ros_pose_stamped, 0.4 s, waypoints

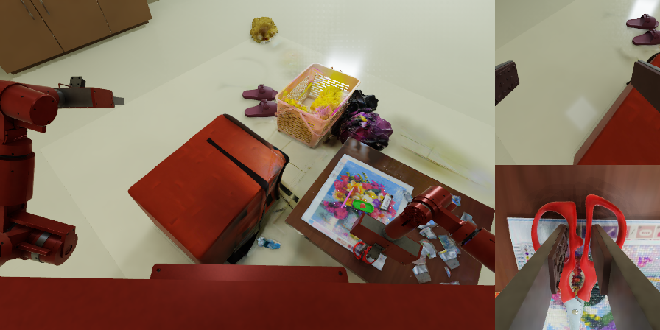R 345 -386 36, 0 0 -100, 58 81 0, 19. L 646 419 407, 75 2 -66, 3 -100 0, 94. Base. Camera 113 -5 841, 59 2 -81, 2 -100 -1
right_pose: {position: {x: 0.3454, y: -0.3856, z: 0.0356}, orientation: {x: -0.305, y: -0.952, z: 0.000, w: 0.000}}
right_gripper: {position: 0.0185}
left_pose: {position: {x: 0.6462, y: 0.4190, z: 0.4072}, orientation: {x: -0.911, y: -0.013, z: -0.411, w: 0.005}}
left_gripper: {position: 0.0940}
base: {forward: 0.0000, left: 0.0000, turn_left: 0.000}

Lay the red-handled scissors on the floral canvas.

right_pose: {position: {x: 0.3464, y: -0.3849, z: 0.0336}, orientation: {x: -0.305, y: -0.952, z: 0.000, w: 0.000}}
right_gripper: {position: 0.0032}
left_pose: {position: {x: 0.6462, y: 0.4187, z: 0.4070}, orientation: {x: -0.912, y: -0.014, z: -0.411, w: 0.005}}
base: {forward: 0.0000, left: 0.0000, turn_left: -0.001}
